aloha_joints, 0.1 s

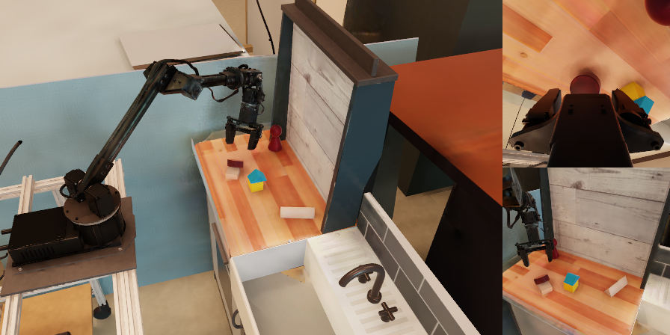R joints 37 55 -36 -7 97 -8, 330 216 62, -29 -37 -88, 71 -70 6, 55. Camera 131 -605 701, 20 73 -65, 96 -26 0
[0.637, 0.966, -0.633, -0.118, 1.689, -0.143, 0.99]

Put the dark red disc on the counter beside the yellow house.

[0.658, 0.997, -0.652, -0.141, 1.702, -0.199, 1.00]
